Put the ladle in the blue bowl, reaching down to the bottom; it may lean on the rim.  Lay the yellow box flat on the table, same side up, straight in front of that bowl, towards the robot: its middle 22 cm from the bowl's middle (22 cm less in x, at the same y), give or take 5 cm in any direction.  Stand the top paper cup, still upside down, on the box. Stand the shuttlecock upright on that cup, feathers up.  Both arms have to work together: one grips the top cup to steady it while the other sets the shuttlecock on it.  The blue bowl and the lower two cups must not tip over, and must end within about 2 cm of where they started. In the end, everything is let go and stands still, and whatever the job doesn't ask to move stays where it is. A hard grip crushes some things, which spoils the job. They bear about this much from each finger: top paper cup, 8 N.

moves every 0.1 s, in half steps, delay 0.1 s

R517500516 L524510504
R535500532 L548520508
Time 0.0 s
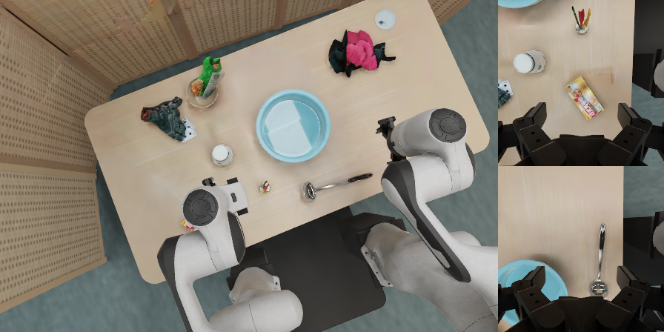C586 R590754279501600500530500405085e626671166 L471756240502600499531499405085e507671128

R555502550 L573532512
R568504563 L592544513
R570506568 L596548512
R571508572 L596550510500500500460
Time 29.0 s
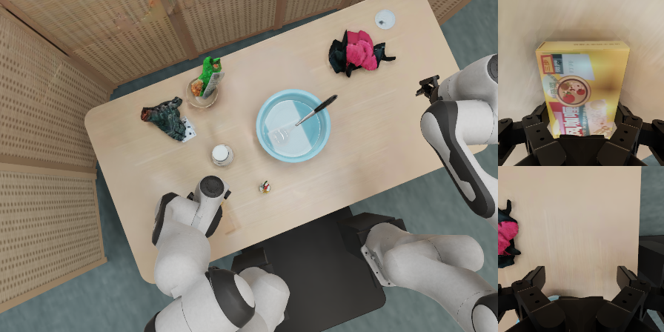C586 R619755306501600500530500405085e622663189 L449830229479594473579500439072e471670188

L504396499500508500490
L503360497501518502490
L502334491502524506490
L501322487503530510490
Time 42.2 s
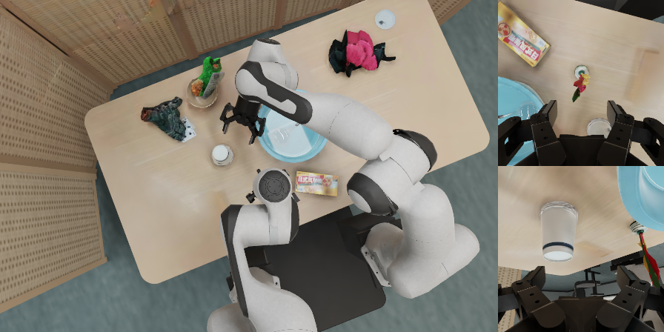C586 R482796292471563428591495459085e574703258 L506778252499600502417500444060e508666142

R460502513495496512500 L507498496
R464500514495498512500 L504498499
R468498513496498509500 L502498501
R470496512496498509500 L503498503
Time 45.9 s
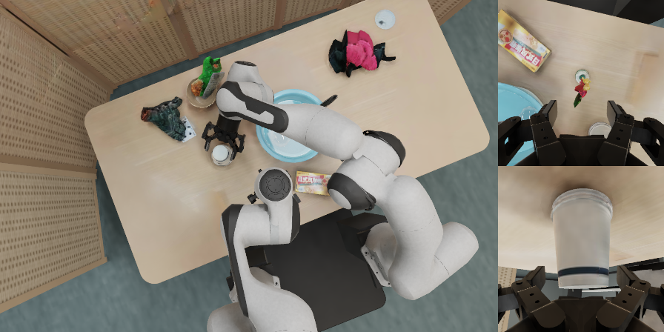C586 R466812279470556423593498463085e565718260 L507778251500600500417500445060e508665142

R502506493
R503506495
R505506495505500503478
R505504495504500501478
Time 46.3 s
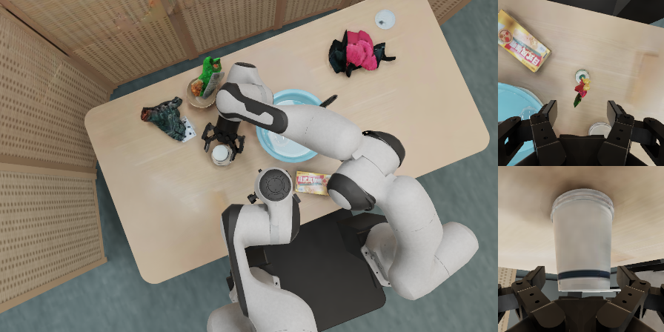C586 R466813279470556423593499463084e565718260 L507778251500600500417500445060e508665142

R507498494502498501481
R505494497502498499490
R504492499
R502494501
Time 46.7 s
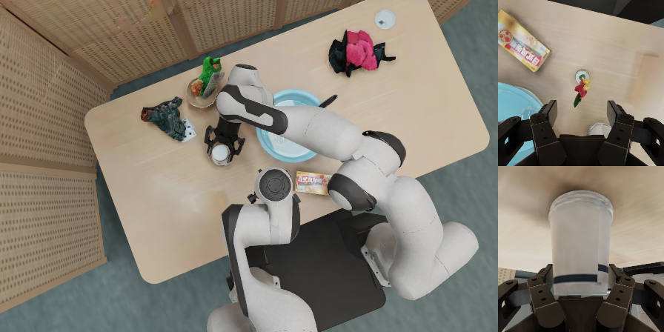C586 R466814278470557423593500463063e565717260 L507778251500600500417500445060e508665142

hold
hold
R502506501
R502506501
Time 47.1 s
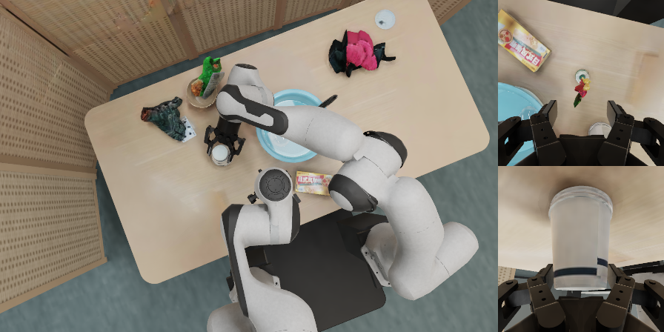C586 R466813278470557423593500463063e565716260 L507778251500600500417500445060e508665142

R501506502
R499510502
R499514502
R498516501
R498522501
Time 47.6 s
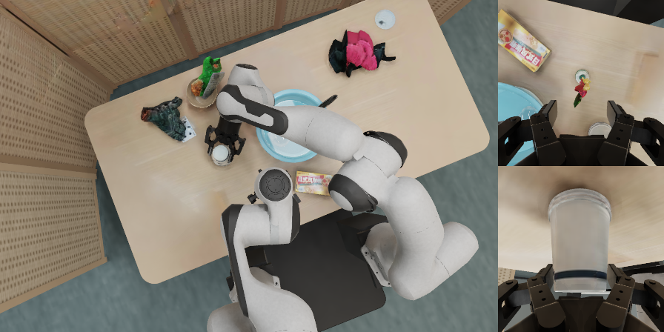C586 R467813278470557424593500463063e565716260 L507778251500600500417500445060e508665142

R496526501
R496526501
R496522501
R495516503
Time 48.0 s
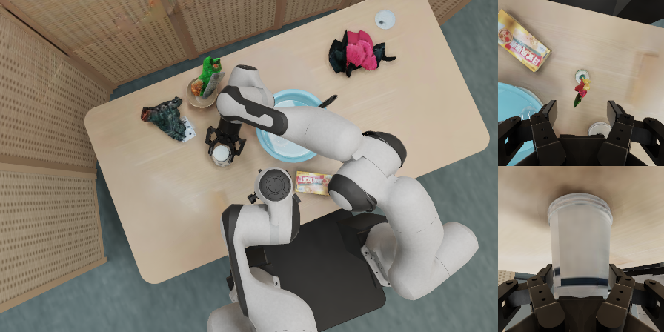C586 R467815278470557424593499463063e565717260 L507778251500600500417500445060e508665142

R495512503
R495512503
R495512503
R495510503
R495510503
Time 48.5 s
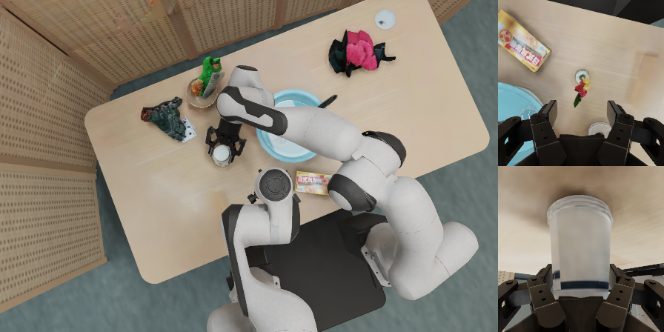C586 R467815278470557424593499463063e565717260 L507778251500600500417500445060e508665142

R495510503
R495508503
R497508503
R499508502
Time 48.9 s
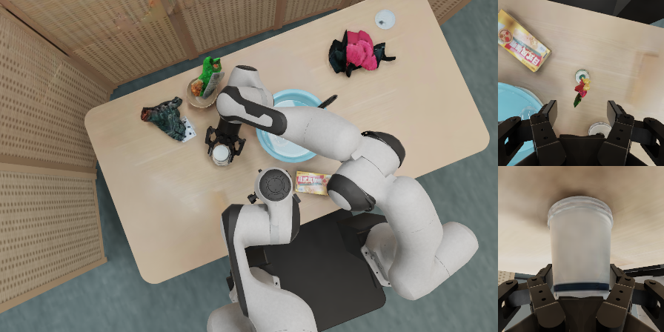C586 R467816278470557424593500463063e565718260 L507778251500600500417500445060e508665142

R501506502
R501506502
R501506502
R501506502
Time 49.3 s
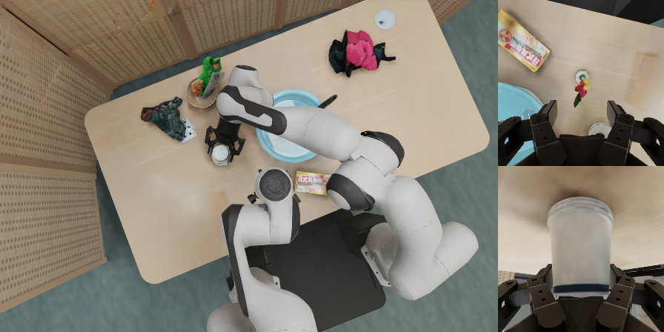C586 R466816278470557423593500463063e565718260 L507778251500600500417500445060e508665142

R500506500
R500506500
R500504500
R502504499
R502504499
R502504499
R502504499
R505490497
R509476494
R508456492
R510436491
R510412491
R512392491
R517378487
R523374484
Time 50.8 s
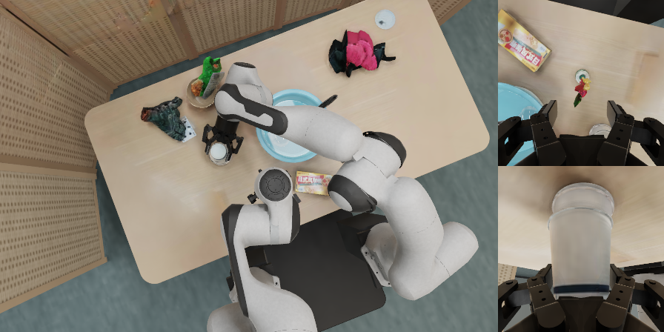C586 R465810279469558424593502464063e565716259 L507778251500600500417500445060e508665142

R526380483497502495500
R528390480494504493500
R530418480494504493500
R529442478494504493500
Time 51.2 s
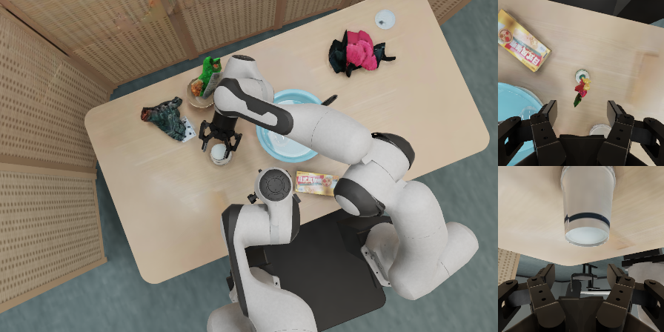C586 R464796280469558425593504464063e567709257 L507778251500600500417500445060e508665142

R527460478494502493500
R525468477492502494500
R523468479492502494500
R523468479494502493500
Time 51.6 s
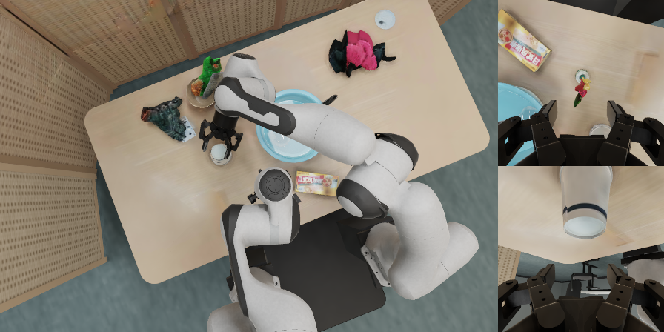C586 R465794279469558425593503464063e568707257 L507778251500600500417500445060e508665142

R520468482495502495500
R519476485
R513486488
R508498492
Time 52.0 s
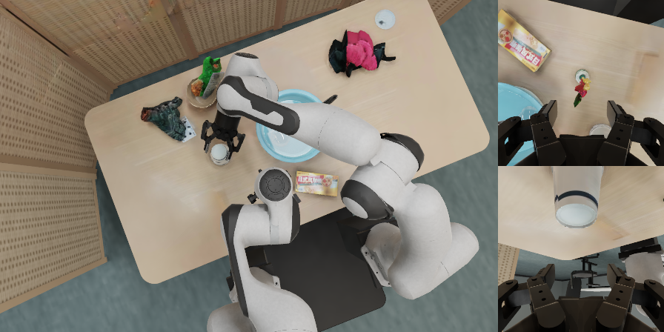C586 R467790278470557424593501464063e570704256 L507778251500600500417500445060e508665142

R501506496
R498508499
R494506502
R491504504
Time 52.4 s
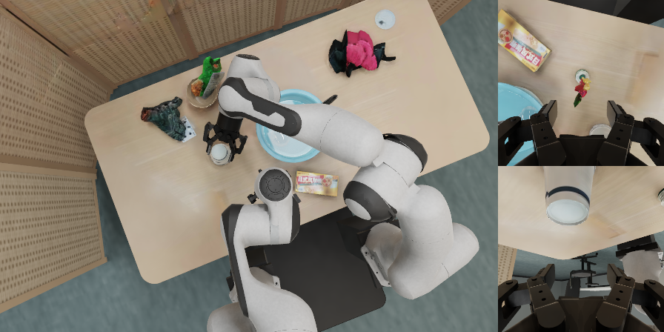C586 R469790276471557423593499464063e570702256 L507778251500600500417500445060e508665142

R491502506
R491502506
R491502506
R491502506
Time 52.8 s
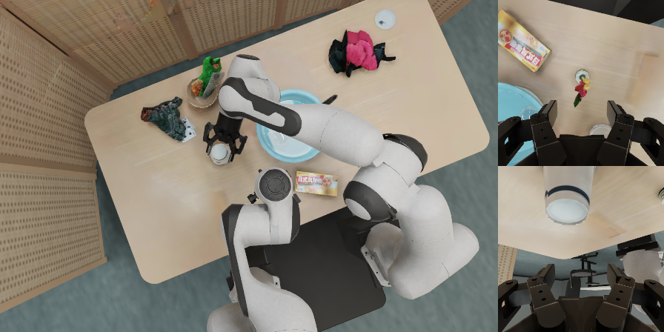C586 R468790276470557423593499464063e570702256 L507778251500600500417500445060e508665142

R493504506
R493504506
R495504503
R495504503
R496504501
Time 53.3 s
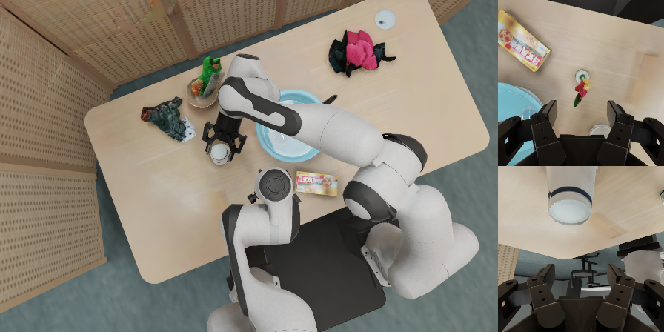C586 R468790277470557424593500463063e570703256 L507778251500600500417500445060e508665142

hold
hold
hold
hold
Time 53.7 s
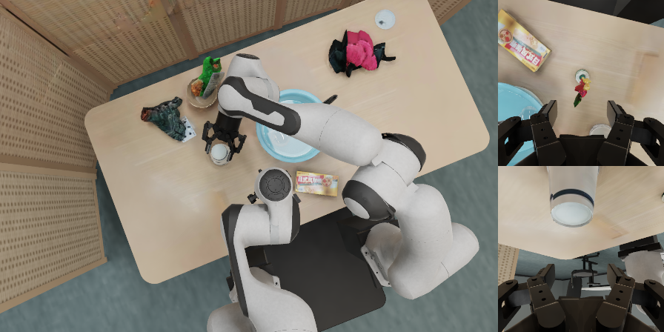C586 R467791277470557424593500463063e570703256 L507778251500600500417500445060e508665142

hold
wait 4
R501520502500500500522
R499542504500500500522
R496566507500500500519
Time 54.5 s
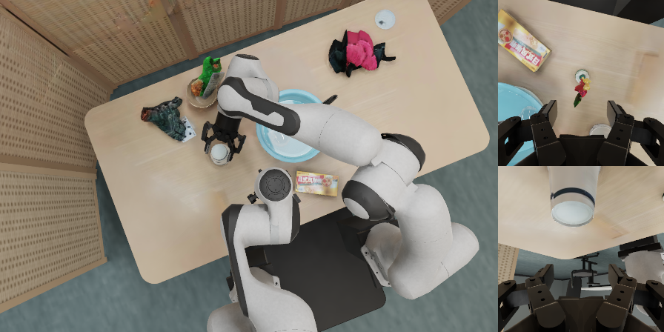C586 R467791277470557423593500463070e570704256 L507778251500600500417500445060e508665142

R494584510502500499510
R491592513
R491588513
R493566512
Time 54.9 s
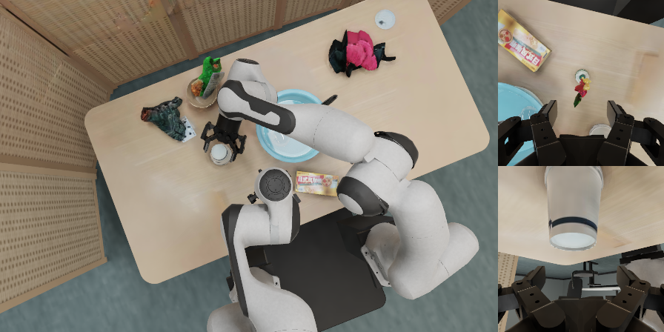C586 R467802277469556423593500463085e568709258 L507778251500600500417500445060e508665142

R493556514
R496546516
R496540516
R499534513
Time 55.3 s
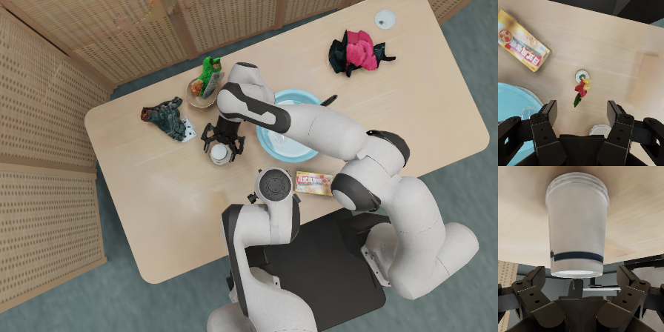C586 R466809278468555423593500462085e566715260 L507778251500600500417500445060e508665142

R501524510
R501516510505498497500
R503510510505498497500
R502508508505498497500
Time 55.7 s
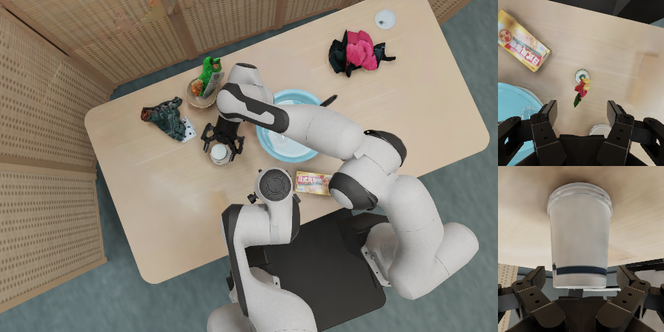C586 R465812278468555423593500462085e566718260 L507778251500600500417500445060e508665142

R504508507505498497478
R505510505505498497478
R503508505503498497481
R503506503501498498491
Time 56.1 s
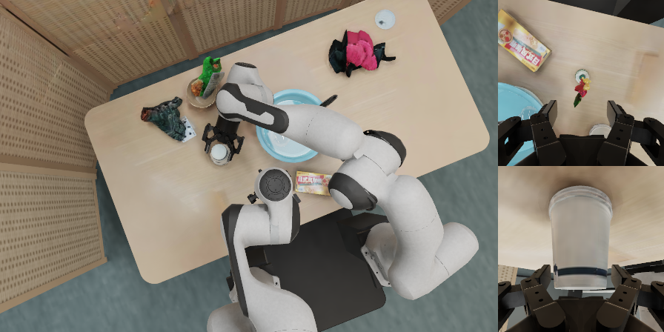C586 R465812279469556423593500463068e565718260 L507778251500600500417500445060e508665142

R501504502
hold
hold
hold
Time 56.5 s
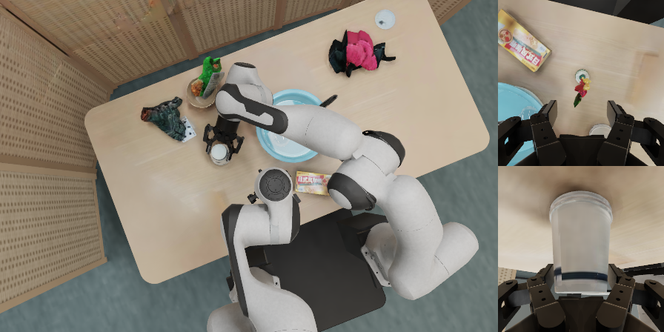C586 R465814279470557424593500464063e565719260 L507778251500600500417500445060e508665142

R502496499
R502496499
R501496498
R501502498
R501510498
R502516499
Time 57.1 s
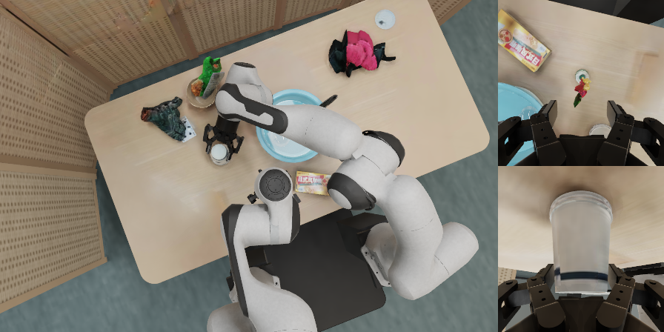C586 R465813279470557424593500464063e565719260 L507778251500600500417500445060e508665142

R502520499
R500520500
R498520501
R498516501
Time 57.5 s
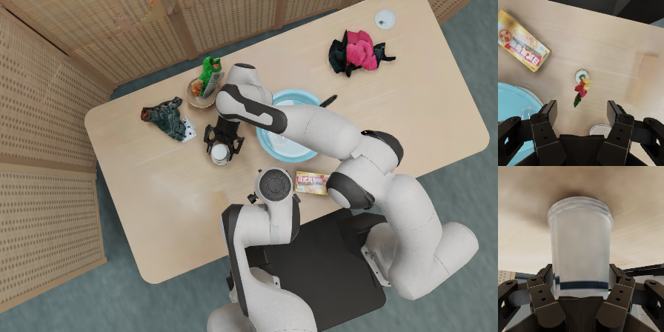C586 R466815279470557423593499464063e565720261 L507778251500600500417500445060e508665142

R498516501
R498514501
R498514501
R498514501
R498514501
R498514501
R498514501
R498512501
R498512501
R498512501
R498512501
R499510502
R499510502
R499510502
R499510502
R499510502
R499510502
R503496497
R508484492
R511468489
R515452486
R515424486
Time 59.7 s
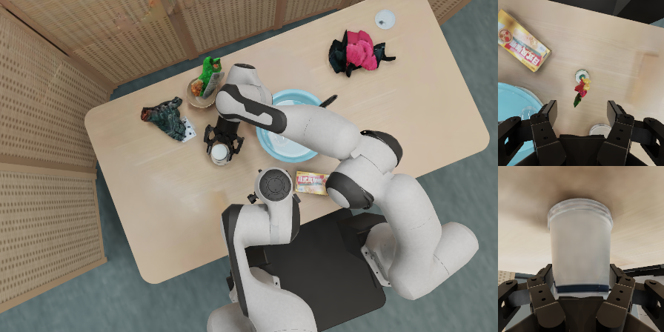C586 R466816279471557423593499464063e565720261 L507778251500600500417500445060e508665142

R515400486
R515380486
R516372483
R520376482
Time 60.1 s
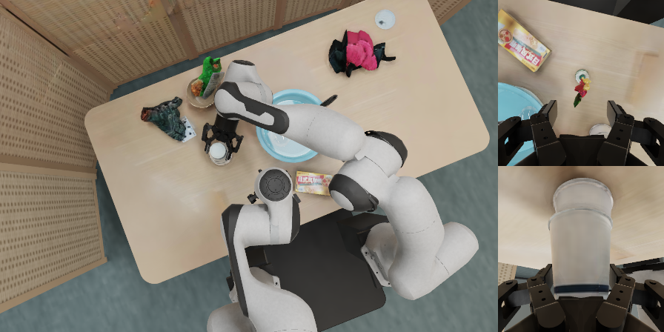C586 R465807280471558424593501464063e566715259 L507778251500600500417500445060e508665142

R522386482
R524418481
R524446481
R522466480
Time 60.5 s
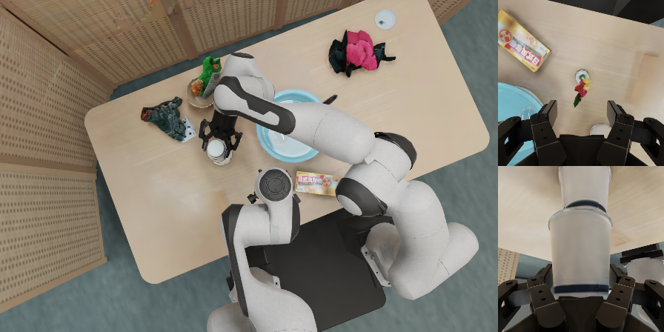C586 R465794280471559425593501464063e568709258 L507778251500600500417500445060e508665142

R520476480
R520476480
R516476483
R514482484
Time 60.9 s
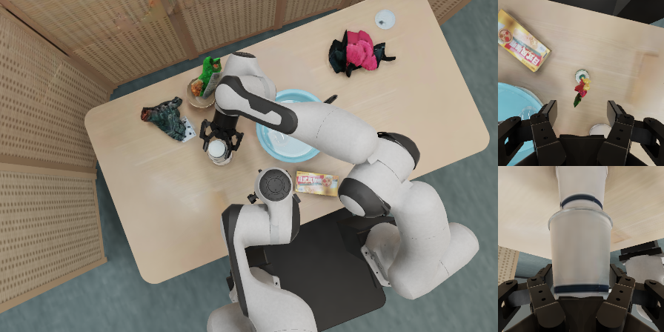C586 R466792279470558424593501464063e569707257 L507778251500600500417500445060e508665142

R510492485
R505502488
R500508494
R498510499
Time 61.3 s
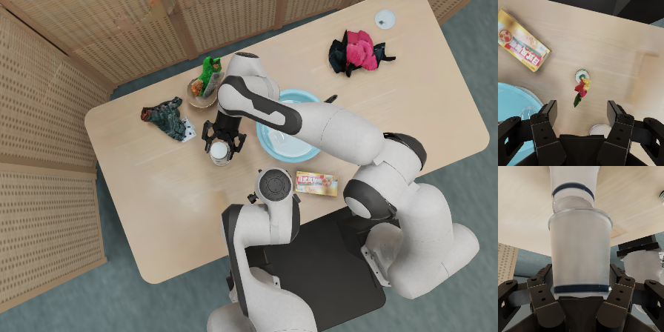C586 R468790277471557423593499464063e571703256 L507778251500600500417500445060e508665142

R495506503
R493504506
R494504508
R494504508
R494504508
R493504506
R493504506
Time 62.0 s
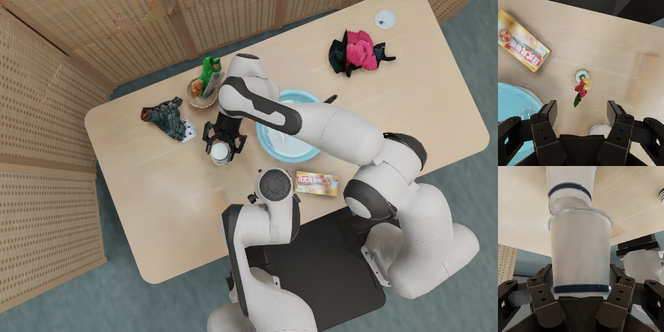C586 R468790277470557423593499463063e571703256 L507778251500600500417500445060e508665142

R495502503
R495502503
R494504502
R496504501
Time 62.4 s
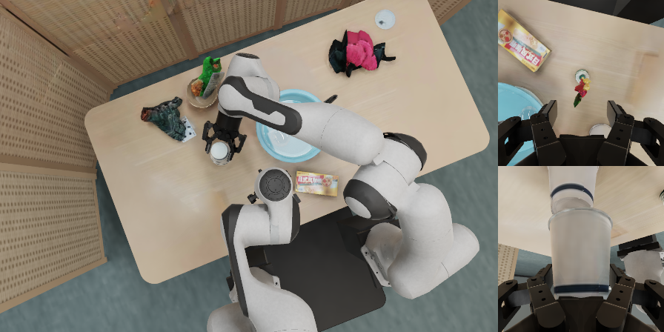C586 R468790278470557424593500463063e571703256 L507778251500600500417500445060e508665142

R498504499
hold
hold
hold
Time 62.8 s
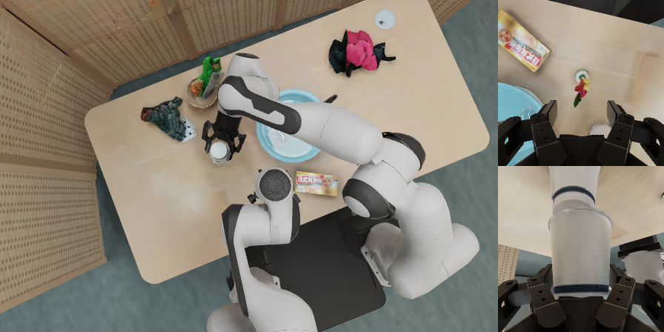C586 R467791278470557423593500463063e570704257 L507778251500600500417500445060e508665142

hold
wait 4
R528492505500506500500
R554486508500514500500
R584480511500520500500
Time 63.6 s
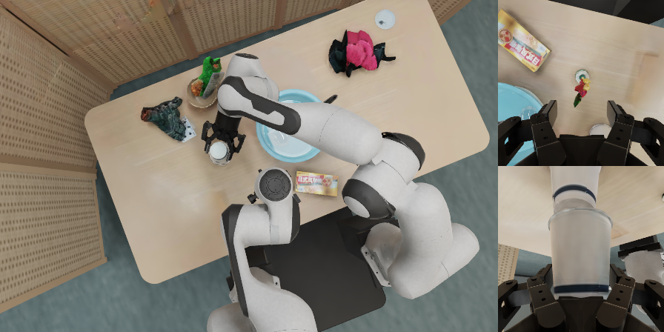C586 R467791278469557424593500463063e571703257 L507778251500600500417500445060e508665142

R606474509502524499500
R619468504502524499500
R623466496503526497500
R624468490503526497500
